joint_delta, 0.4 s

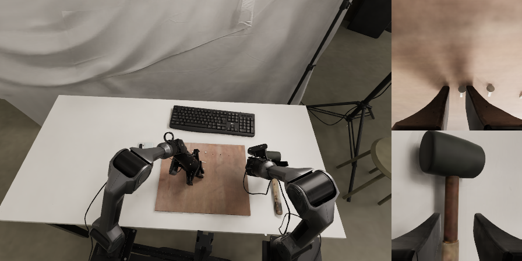R joints 35 102 -42 -60 48 69, 310 -300 73, 36 -53 -77, -2 -83 56, 32. L joints -26 120 -68 -48 42 -78, 285 2 24, -9 -47 -88, 99 -14 -3, 16. Camera -104 15 946, 56 2 -83, 5 -100 1

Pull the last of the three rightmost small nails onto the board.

R469552492450468545501 L500493501504494489501
